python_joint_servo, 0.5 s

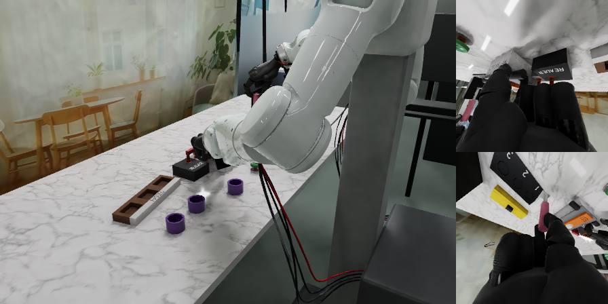R joints -96 -69 84 -127 -73 -10 53, 413 -166 187, 6 39 -92, -100 4 -5, 15, tips 9 -122 197, 5 -152 195, -9 -122 125, 3 -126 100, 12 -121 79. L joints 80 -42 -40 -100 42 5 2, 404 84 56, -2 -65 -76, 100 -4 0, 30, tips -22 121 218, -18 158 199, -22 125 120, -8 126 111, 4 126 102. Camera -162 904 496, 50 -77 -39, -84 -54 -1
right.servo_j([-1.681, -1.201, 1.462, -2.216, -1.279, -0.172, 0.931])
right.gripper.move(0.015)
right.move_thumb(0.009, -0.122, 0.197)
right.move_index(0.005, -0.152, 0.195)
right.move_middle(-0.009, -0.122, 0.125)
right.move_ring(0.003, -0.126, 0.100)
right.move_little(0.012, -0.121, 0.079)
left.servo_j([1.397, -0.741, -0.698, -1.742, 0.733, 0.094, 0.037])
left.gripper.move(0.030)
left.move_thumb(-0.022, 0.121, 0.218)
left.move_index(-0.018, 0.158, 0.199)
left.move_middle(-0.022, 0.125, 0.120)
left.move_ring(-0.008, 0.126, 0.111)
left.move_little(0.004, 0.126, 0.102)

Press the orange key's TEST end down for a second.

right.gripper.move(0.001)
left.servo_j([1.389, -0.689, -0.728, -1.860, 0.704, 0.137, -0.043])
left.gripper.move(0.032)
